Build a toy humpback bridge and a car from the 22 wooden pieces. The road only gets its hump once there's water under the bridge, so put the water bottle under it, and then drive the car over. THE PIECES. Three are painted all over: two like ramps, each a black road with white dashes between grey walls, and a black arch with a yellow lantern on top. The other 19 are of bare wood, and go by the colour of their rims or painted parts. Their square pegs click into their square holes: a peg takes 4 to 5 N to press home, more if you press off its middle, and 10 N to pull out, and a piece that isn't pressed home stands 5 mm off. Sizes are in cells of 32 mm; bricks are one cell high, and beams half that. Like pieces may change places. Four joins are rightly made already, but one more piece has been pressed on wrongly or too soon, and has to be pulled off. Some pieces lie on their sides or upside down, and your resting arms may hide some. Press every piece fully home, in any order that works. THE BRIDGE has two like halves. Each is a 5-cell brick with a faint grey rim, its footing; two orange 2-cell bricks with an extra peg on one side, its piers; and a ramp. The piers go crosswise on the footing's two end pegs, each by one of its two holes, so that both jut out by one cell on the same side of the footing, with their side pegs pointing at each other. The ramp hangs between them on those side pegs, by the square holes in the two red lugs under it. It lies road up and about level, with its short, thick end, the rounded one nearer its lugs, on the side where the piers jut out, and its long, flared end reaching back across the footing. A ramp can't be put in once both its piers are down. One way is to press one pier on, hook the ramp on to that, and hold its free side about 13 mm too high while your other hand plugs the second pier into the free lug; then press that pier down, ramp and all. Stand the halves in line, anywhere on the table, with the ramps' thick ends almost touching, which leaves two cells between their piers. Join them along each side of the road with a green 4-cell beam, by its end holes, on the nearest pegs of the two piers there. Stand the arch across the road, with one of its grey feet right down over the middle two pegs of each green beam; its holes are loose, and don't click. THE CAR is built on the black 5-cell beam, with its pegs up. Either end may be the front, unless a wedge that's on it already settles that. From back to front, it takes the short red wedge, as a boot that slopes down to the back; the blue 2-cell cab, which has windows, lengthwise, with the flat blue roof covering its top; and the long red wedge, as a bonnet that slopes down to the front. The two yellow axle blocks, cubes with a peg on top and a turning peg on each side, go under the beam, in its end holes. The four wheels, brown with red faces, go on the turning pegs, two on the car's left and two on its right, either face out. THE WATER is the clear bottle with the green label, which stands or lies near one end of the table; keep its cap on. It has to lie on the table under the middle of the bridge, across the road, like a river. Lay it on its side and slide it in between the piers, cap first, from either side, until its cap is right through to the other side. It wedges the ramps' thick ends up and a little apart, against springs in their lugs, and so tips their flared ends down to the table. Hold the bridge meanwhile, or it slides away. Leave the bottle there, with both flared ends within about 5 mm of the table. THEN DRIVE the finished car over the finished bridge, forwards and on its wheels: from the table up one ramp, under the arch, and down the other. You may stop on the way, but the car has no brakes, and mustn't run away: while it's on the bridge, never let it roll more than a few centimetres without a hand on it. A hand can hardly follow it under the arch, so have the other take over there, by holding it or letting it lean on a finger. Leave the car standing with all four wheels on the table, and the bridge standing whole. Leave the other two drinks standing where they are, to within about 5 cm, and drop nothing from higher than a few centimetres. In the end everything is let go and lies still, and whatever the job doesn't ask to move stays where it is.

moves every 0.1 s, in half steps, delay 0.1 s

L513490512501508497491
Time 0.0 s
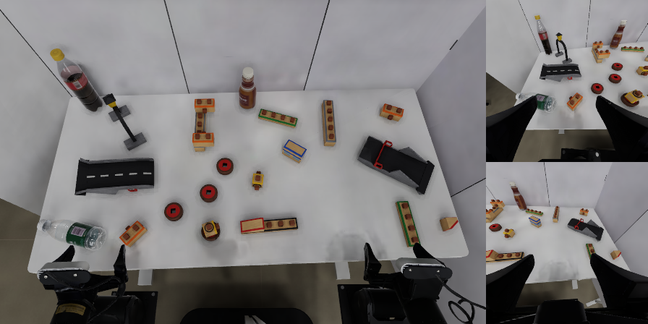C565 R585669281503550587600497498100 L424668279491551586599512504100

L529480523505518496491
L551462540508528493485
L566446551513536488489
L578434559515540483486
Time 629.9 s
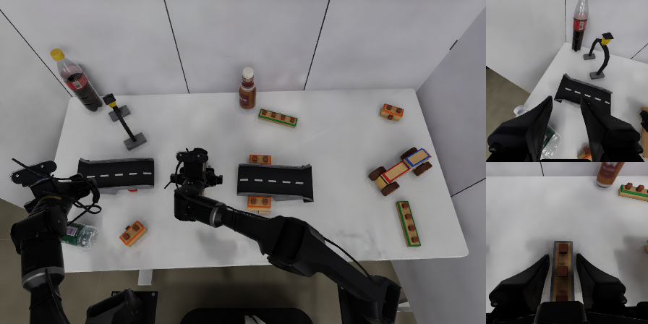C565 R472710346502571571600500496047 L398669319470568567591501541047

hold
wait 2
R500476485
R501454471501498502500
R518434486499498503500
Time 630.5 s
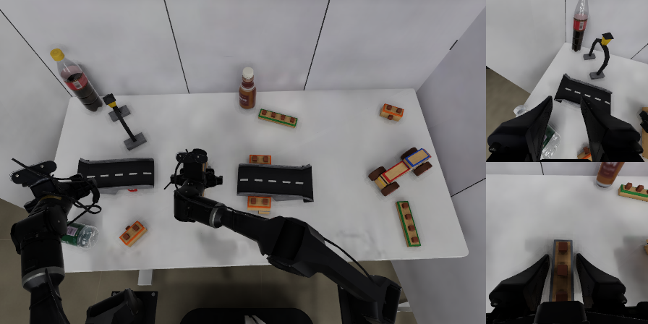C565 R472709345503571571600499497047 L398669319470568567591501541047

R530420509497500503500
R543430536495504504500
R556446557493506503500
R559454565493506503500
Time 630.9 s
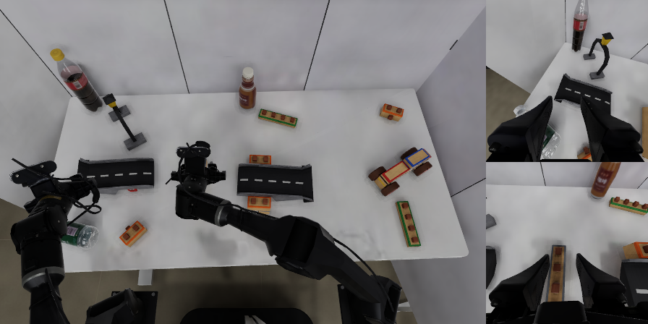C565 R475700346502571570600498499047 L398669319470568567591501541047

R559456566493506505508
R556452564494504507508
R556450564495504509505
R537458543497504508500
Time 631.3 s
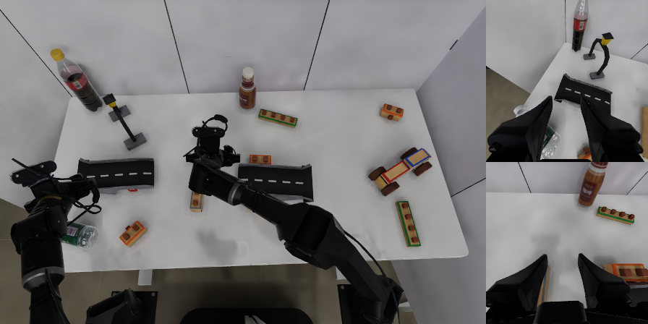C565 R486696356506574567600496496054 L398669319470568567591501541047

R540464544499504507508
R546466548499504507508
R554466554497502508500
R565470560497504508509
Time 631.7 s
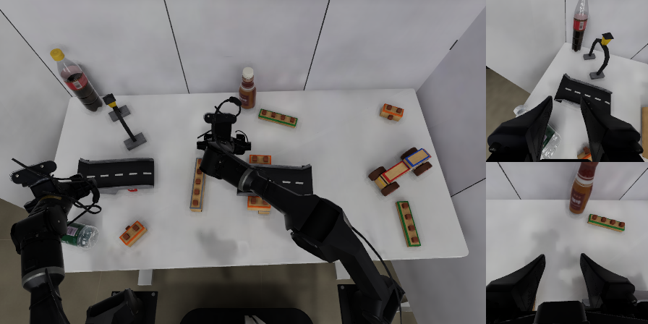C565 R494693363508576565600495494062 L398669319470568567591501541047

R566474562499504509508
R566480557499504509500
R542486539499502509500
R545490536499502507509
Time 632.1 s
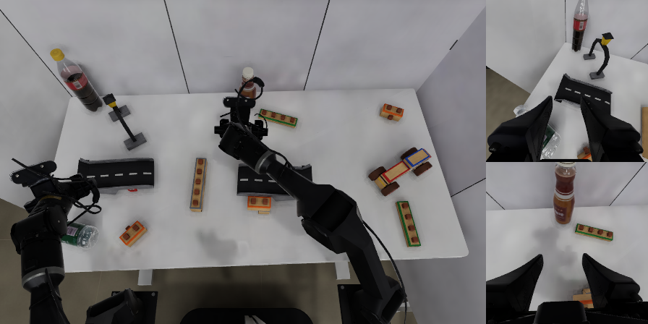C565 R505691372509577563600496491069 L398669319470568567591501541047

R553490539500502506509
R564488545500502506500
R549486536501504508500
R551486535501504508508
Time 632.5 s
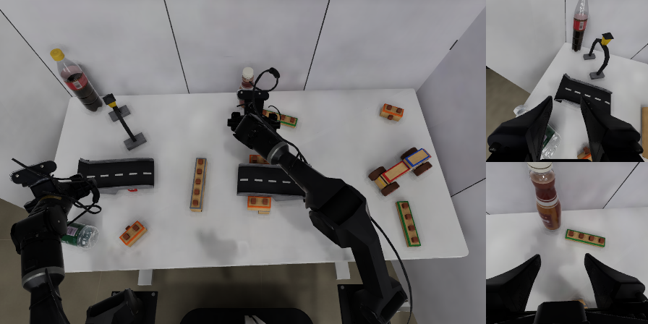C565 R515692378510578562599495490077 L398669319470568567591501541047

R557486535501504508508
R566486540501504508500
R551486531501504508500
R553484530501504508500
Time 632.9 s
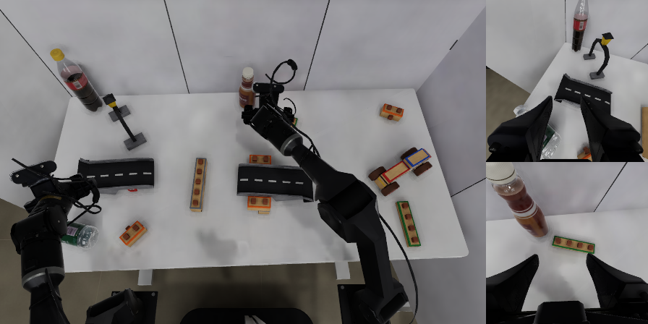C565 R525692383511579561599496488085 L398669319470568567591501541047

R560484532503504507500
R568484535504504509500
R553484528504504509500
R556484527504504509500
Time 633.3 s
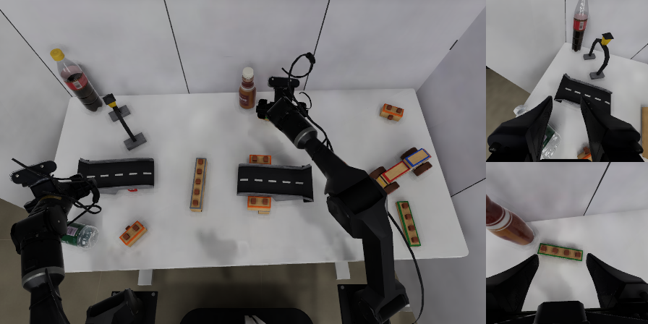C565 R535692387512579560599496485085 L398669319470568567591501541047

R563484526505504507500
R572482529505504507500
R555482525505504507500
R558480522506506509500
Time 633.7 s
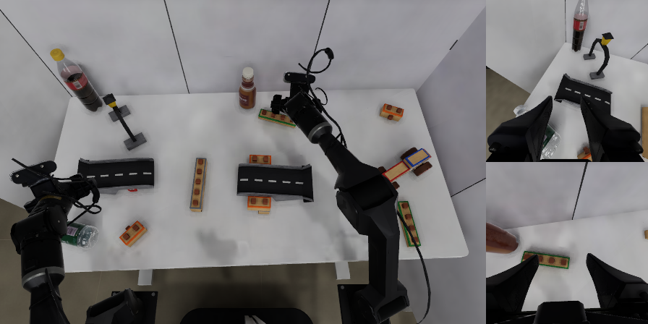C565 R545692391513579559599496483085 L398669319470568567591501541047

R565480521506506509500
R574480524507506508500
R558480520507504508500
R559480517507504508500
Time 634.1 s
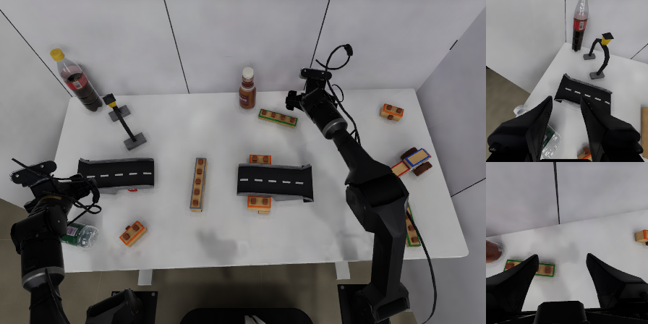C565 R556692394514579559598497480085 L398669319470568567591501541047

R565478517507506508500
R577478518507506508500
R558478515507506506500
R561478512509506505500
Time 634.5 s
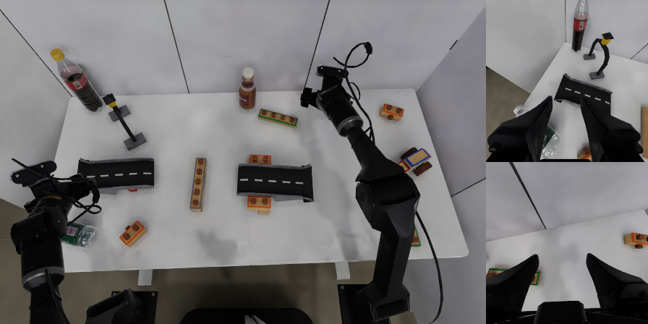C565 R568692395515579559597498477085 L398669319470568567591501541047

R567478511509506505500
R578476511511506506500
R561476512509506507500
R562480509509506505500
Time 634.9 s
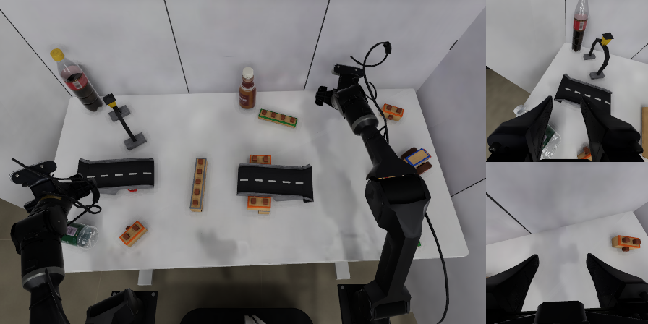C565 R579691396517579559597498475085 L398669319470568567591501541047

R566482508510506504500
R577484508512508504500
R588490505512510504500
R590498504512510504500
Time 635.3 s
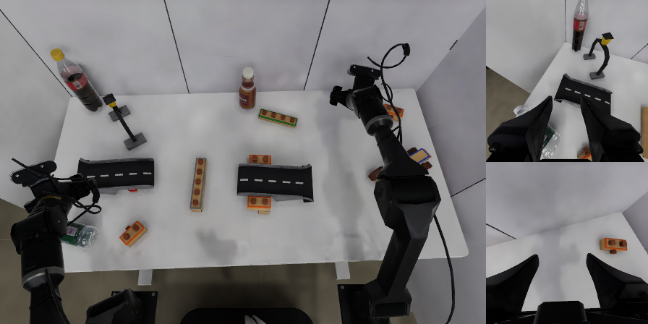C565 R590692396519578560596498471085 L398669319470568567591501541047

R588502503512508504500
R558494504512506504500
R557494503512506502500
R565498500513506501500
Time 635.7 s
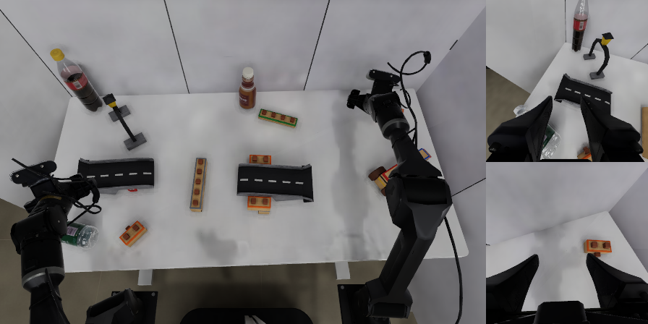C565 R603696396522576560594498467085 L398669319470568567591501541047

R574500496513508501500
R560494499512506502500
R551490499511506500500
R545488499511504500500
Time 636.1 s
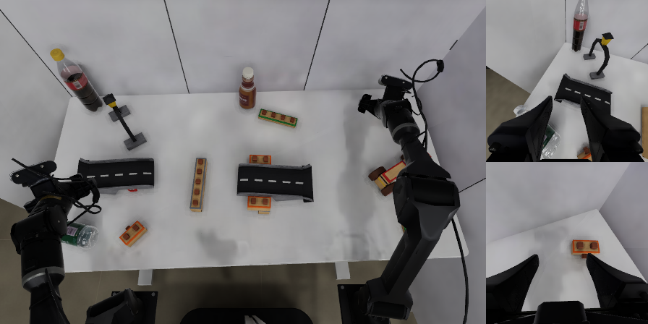C565 R613699394525575561593498464085 L398669319470568567591501541047

R544492497512506502500
R542490498511506500500
R532486500511504500500
R527484502511504500500
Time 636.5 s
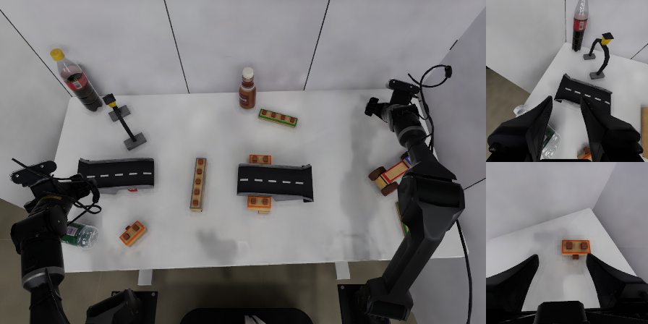C565 R618701392526574562593498463085 L398669319470568567591501541047

R525482503511504500500
R525482503510504503500
R524482501510504503500
R524484501510504503500
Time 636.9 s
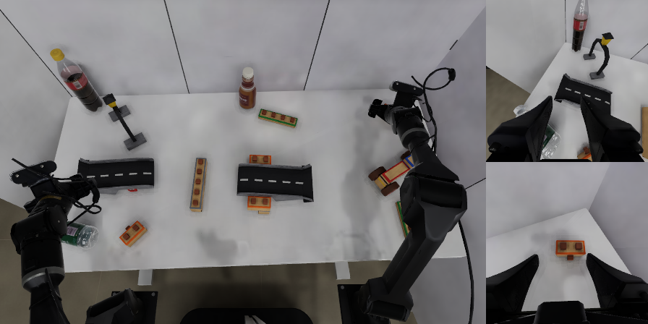C565 R622702392527574562593497462085 L398669319470568567591501541047

R524484501510504503500
R517482504510504503500
R512480504510504503500
R507480506510502503500
